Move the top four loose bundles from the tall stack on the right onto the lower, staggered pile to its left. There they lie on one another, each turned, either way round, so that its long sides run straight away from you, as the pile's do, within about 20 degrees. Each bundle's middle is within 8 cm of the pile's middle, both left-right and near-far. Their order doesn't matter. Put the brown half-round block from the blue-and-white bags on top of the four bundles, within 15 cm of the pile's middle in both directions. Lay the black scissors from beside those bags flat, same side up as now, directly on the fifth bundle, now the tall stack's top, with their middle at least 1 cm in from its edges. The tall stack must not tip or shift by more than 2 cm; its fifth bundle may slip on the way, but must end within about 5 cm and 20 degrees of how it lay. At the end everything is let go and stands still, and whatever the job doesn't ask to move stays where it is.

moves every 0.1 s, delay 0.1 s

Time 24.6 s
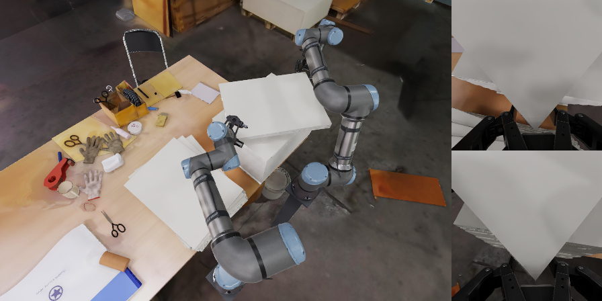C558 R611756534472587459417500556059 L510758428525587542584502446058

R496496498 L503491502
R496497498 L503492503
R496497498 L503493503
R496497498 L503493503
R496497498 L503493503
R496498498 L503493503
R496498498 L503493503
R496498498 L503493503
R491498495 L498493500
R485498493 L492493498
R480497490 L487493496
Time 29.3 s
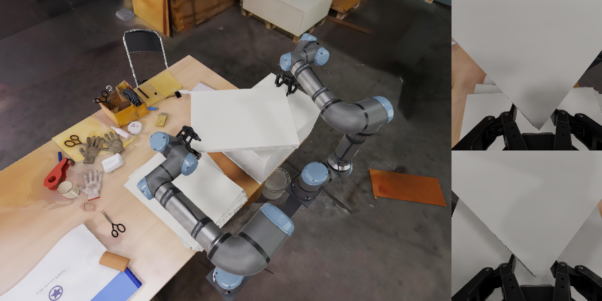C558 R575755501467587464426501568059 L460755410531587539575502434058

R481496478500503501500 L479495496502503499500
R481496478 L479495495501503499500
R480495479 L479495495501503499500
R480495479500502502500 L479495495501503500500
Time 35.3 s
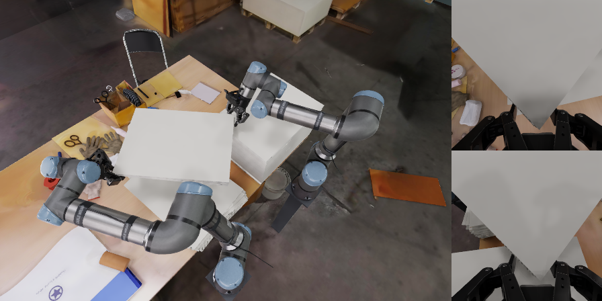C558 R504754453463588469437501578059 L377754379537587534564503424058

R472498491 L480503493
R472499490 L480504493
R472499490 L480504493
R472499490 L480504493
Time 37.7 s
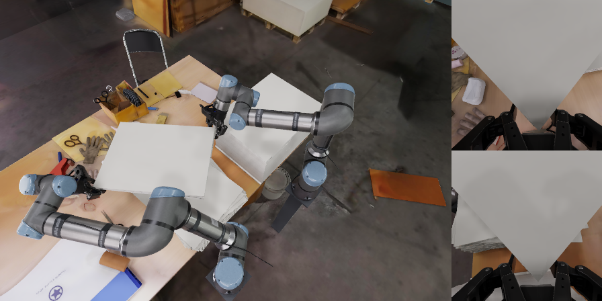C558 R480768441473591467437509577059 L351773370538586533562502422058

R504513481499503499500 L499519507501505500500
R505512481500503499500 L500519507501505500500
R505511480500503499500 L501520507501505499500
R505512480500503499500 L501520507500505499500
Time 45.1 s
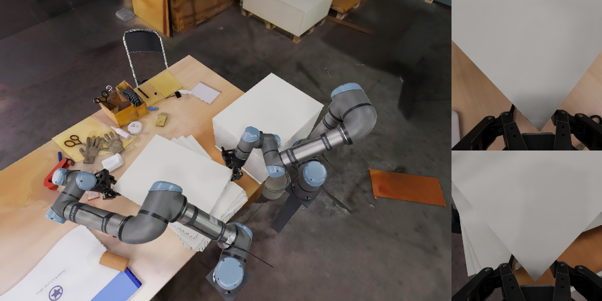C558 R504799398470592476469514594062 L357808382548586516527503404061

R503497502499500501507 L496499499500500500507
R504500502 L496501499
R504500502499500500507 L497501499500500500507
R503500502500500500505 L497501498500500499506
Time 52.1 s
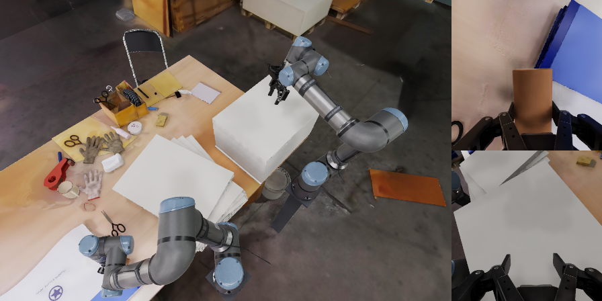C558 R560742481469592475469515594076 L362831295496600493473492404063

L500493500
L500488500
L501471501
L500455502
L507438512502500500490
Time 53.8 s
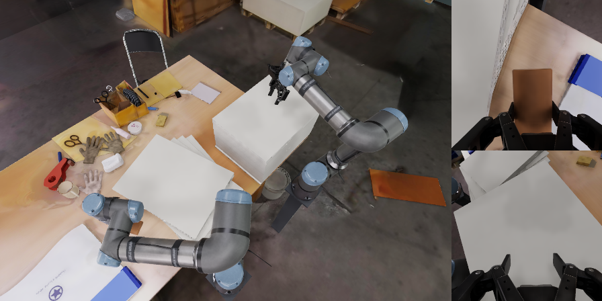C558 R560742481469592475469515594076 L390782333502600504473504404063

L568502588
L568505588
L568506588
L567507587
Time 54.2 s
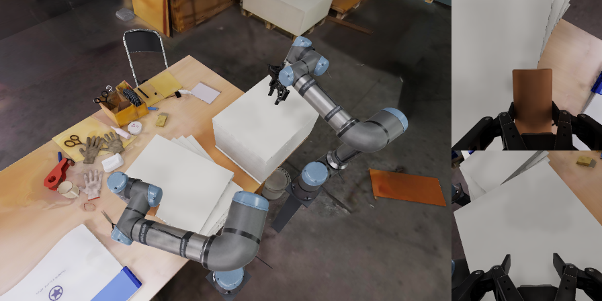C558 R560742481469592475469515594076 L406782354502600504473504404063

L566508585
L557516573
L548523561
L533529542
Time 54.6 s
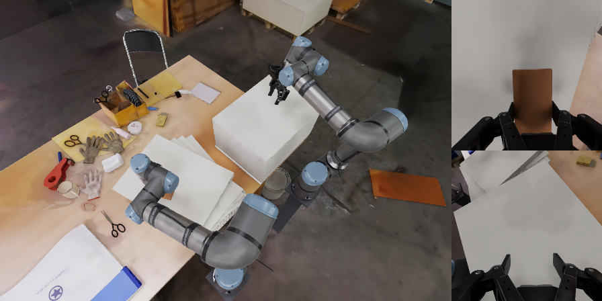C558 R560742481469592475469515594076 L421785374502600504473504404063

L521534526
L511532514
L506528507
L503520503
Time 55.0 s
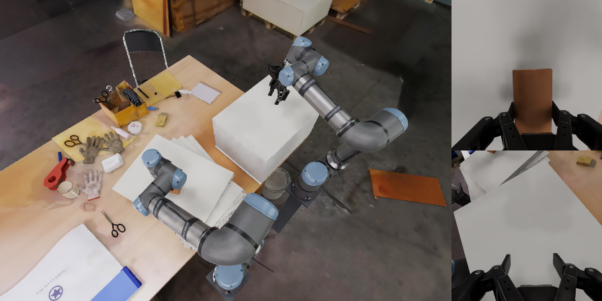C558 R560742481469592475469515594076 L426792380502600504473504404063

L501513502
L500508501500501500519
L500504501500501500519
L500502501500501500519
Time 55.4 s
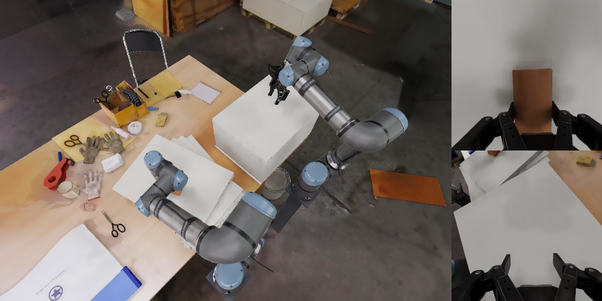C558 R560742481469592475469515594076 L426795380502600504473504404063

L500502501500500500519
L500501501500500500519
L500501500500500500506
hold
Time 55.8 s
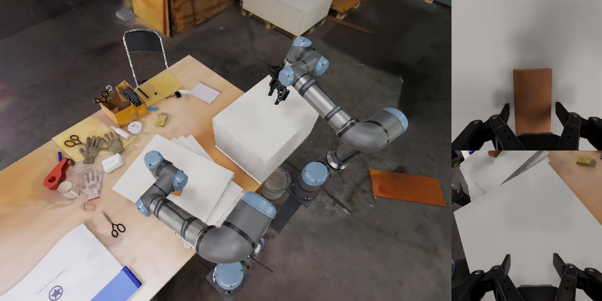C558 R560742481469592475469515594076 L426795380502600504472504404081

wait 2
L500493500
L500485500
L497467499
L493449498
L469451488500505501492
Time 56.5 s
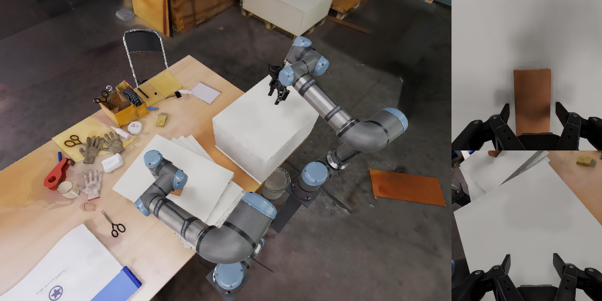C558 R560742481469592475469515594076 L426791380502600503472504404081

L446458477500509501492
L424472467500514501484
L409484461499516501484
L400493457499518501480
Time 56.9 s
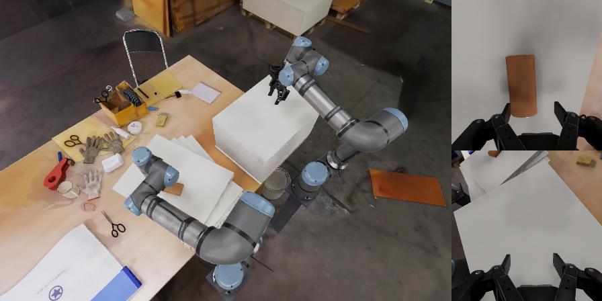C558 R560742481469592475469515594076 L413782375502600503465504406073

L396498455499519501485
L394501453499519501481
L393502452499519501485
L392503452498519501481
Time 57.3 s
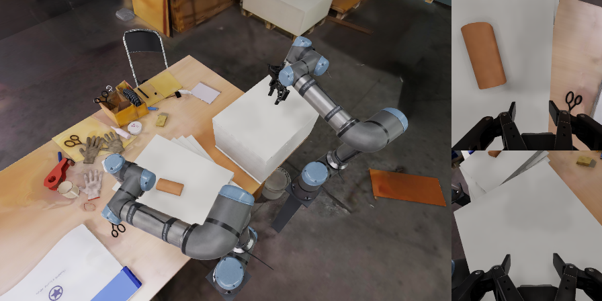C558 R560742481469592475469515594076 L388782365502600502451503413058

L392503452498519501485
L395513453498518501481
L398524455499518501485
L415548462499514501487
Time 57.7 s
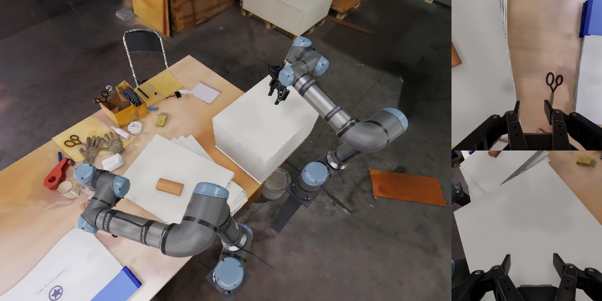C558 R560742481469592475469515594076 L363784354501600501438501422042

L431569469499511501491
L451588478500507501495
L467601485500504501500
L480603490
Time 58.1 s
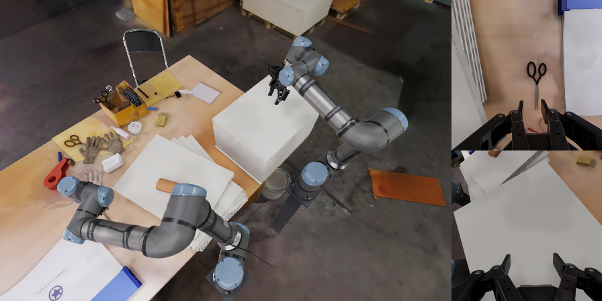C558 R560742481469592475469515594076 L347801347500600500431501428033

L488602493
L493586495
L496572497
L498549498
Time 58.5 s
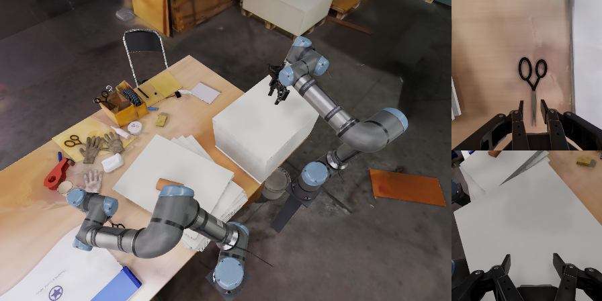C558 R560742481469592475469515594076 L344824346500600500430500428034

L499531499
L500517499
L500509499
L500504499
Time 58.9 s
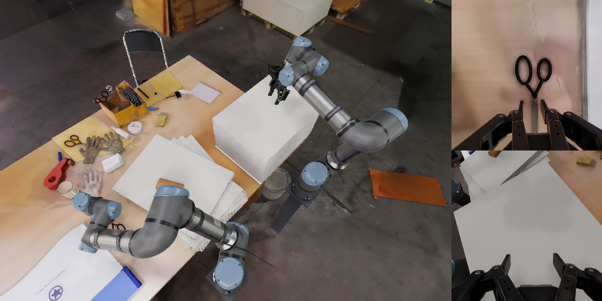C558 R560742481469592475469515594076 L344831346500600500430500428034

hold
L500498500
L500497500
L500496500
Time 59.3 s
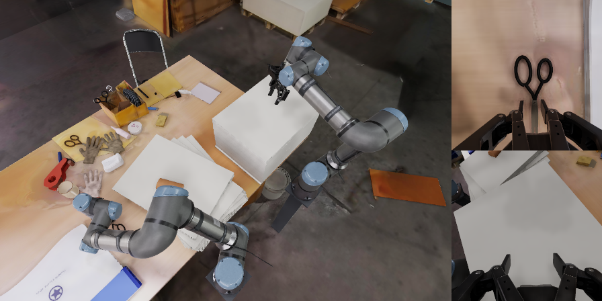C558 R560742481469592475469515594076 L344832346500600500431501428034

L500496500
L500496500
L499496500
L499497501
hold
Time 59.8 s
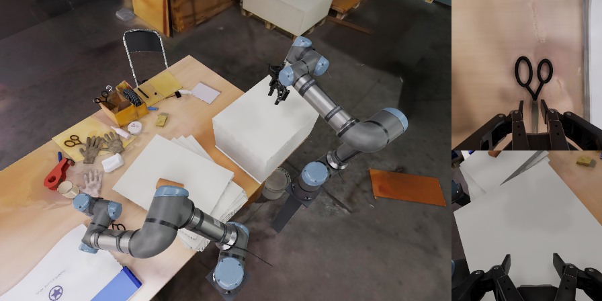C558 R560742481469592475469515594076 L344832346501600500431501428034

hold
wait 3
L499506498
L498510496
L498514496
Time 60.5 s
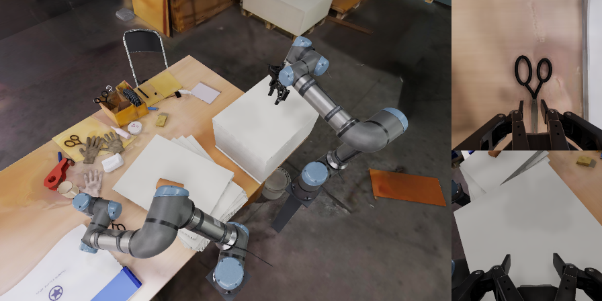C558 R560742481469592475469515594076 L343831346500600500431500428034

L499518496
L500518497
L501516498
L501512498
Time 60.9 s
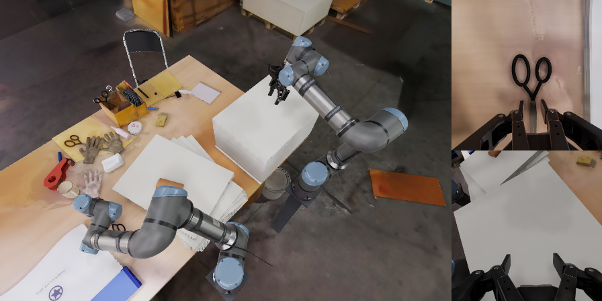C558 R560742481469592475469515594076 L343834345500600500430500428034

L502509498
L502507498
L502505498
L502504499
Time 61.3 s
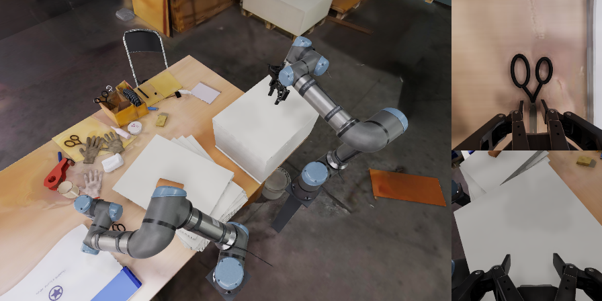C558 R560742481469592475469515594076 L343836345500600500430500428034

L502504499
L501503499
L501503499
L501503499
L501502499499500499466
L501500499499500499466
L501500499499500499466
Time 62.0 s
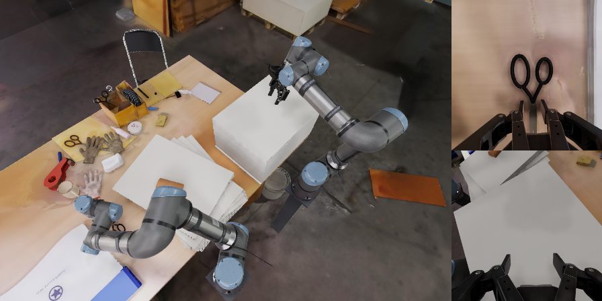C558 R560742481469592475469515594076 L343836345500600500430500428034

hold
L502500500500500499474
L500500500
hold
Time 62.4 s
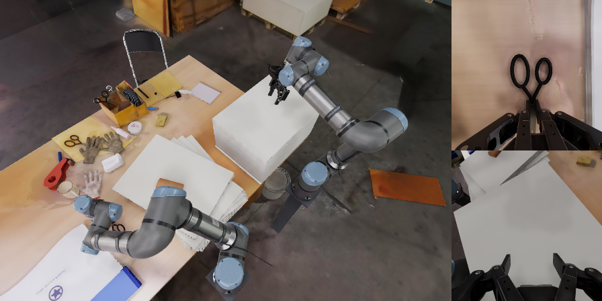C558 R560742481469592475469515594076 L343836345500600500430500428012

L500499500
L499499500500500500514
hold
hold
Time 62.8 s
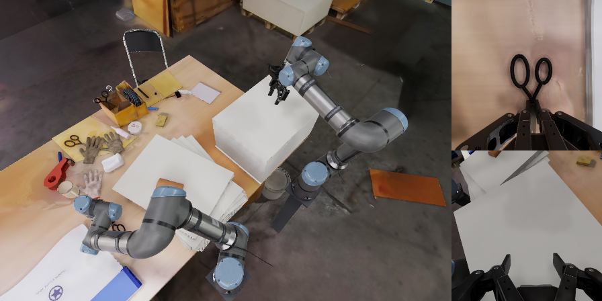C558 R560742481469592475469515594076 L343836345500600500430500428012

L499493500500500501487
L499487500500500501486
L499470500500500501473
L499453500500500501473
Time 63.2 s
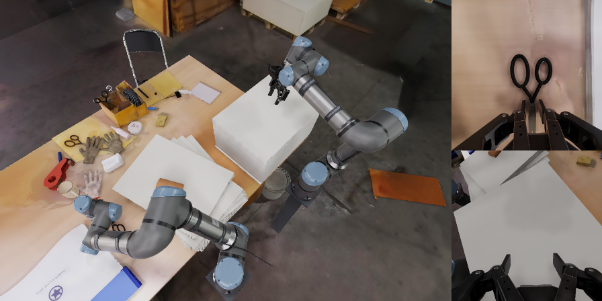C558 R560742481469592475469515594076 L343835344500600500430500428018

L499430500500500501482
L499411500
L499397500
L500389500
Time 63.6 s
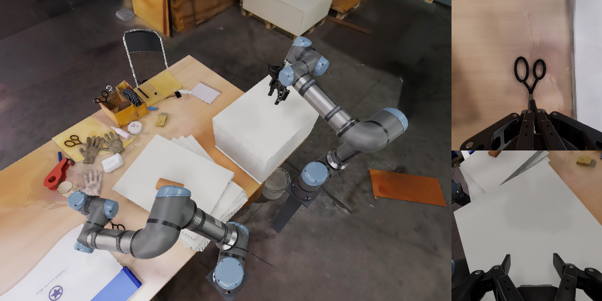C558 R560742481469592475469515594076 L343819344500600500430500428000

L502384502
L505382503
L517385510
L529388518
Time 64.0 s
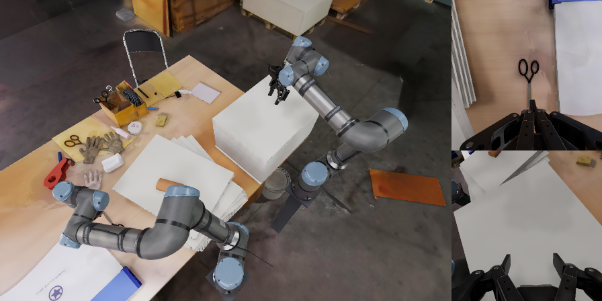C558 R560742481469592475469515594076 L343792345500600500430500428000

L548402530
L564415540
L580436550
L590452556
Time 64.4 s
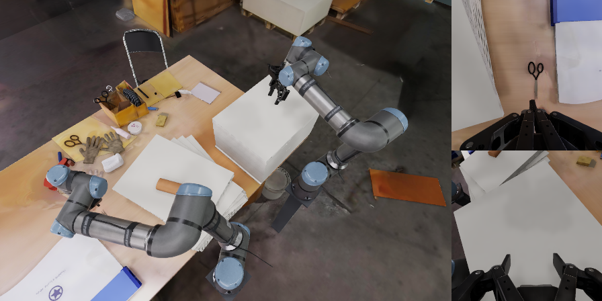C558 R560742481469592475469515594076 L355770352500600500430500428000

L598467560
L602476562
L604481563
L605483563
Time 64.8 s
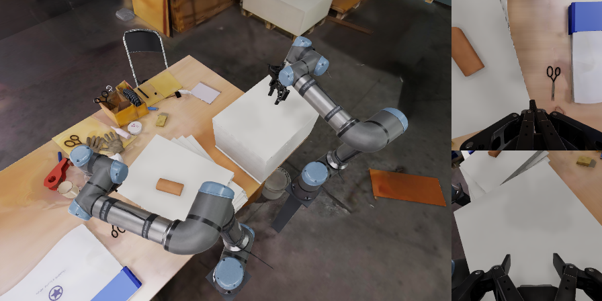C558 R560742481469592475469515594076 L378762367500600500430500428000

L605484564
L605485564
L605485564
L606485563
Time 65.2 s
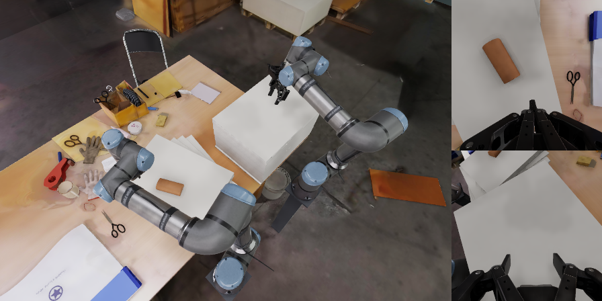C558 R560742481469592475469515594076 L403759382500600500430500428000

L606485563
L606485563
L606485563
L605484564
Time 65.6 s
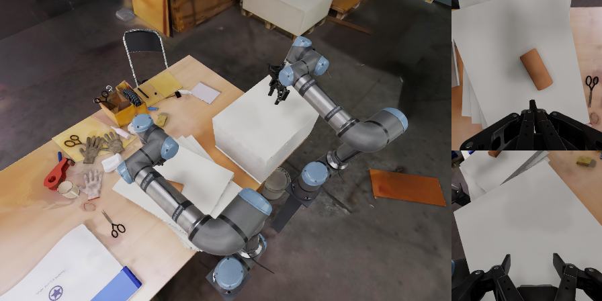C558 R560742481469592475469515594076 L428757398500600499430499428000

L605483564
L605484564
L605486564
L605486564
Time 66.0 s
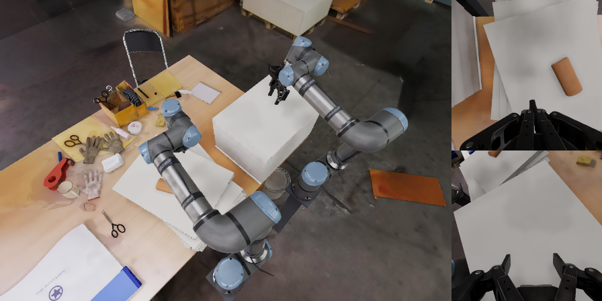C558 R560742481469592475469515594076 L453753413500600500430499428000

L604487564
L604488565
L602491565
L601494565
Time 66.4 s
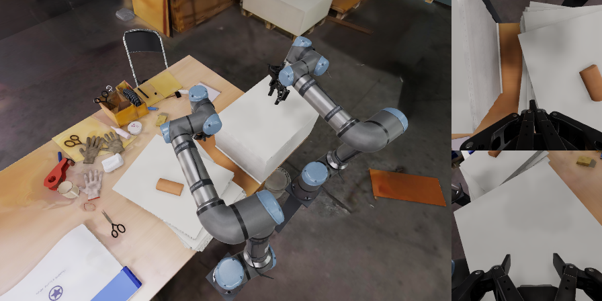C558 R560742481469592475469515594076 L478750428500600499430499428000

L600498565
L599501565
L596505565
L594507564
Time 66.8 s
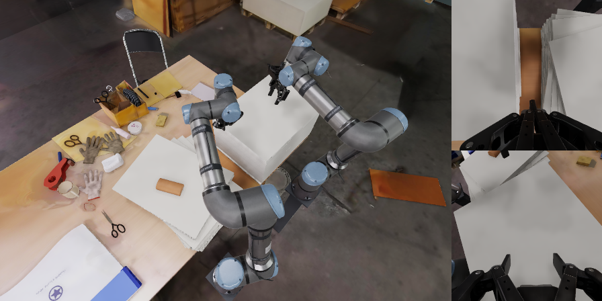C558 R560742481469592475469515594076 L501750444499600499430499428000

L579516554
L565524545
L544528530
L527529518
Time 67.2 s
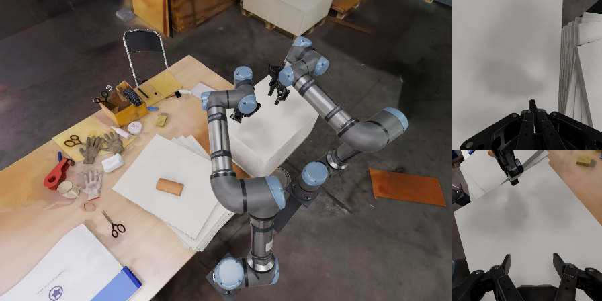C558 R560742481469592475469515594076 L519755457499600499430499428000

L515525510
L508522505
L504516502
L502510501
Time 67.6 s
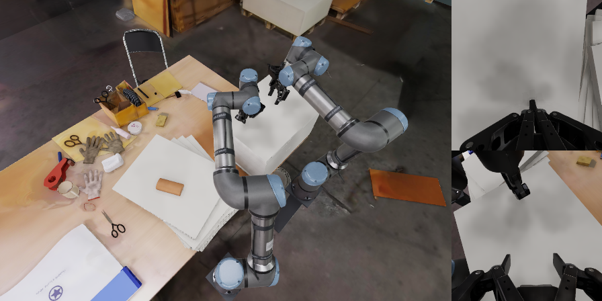C558 R560742481469592475469515594076 L523761459499600500430499428000

L501505500500500500536
L501502500500500500536
L500500500500500500536
L500499500500500500536
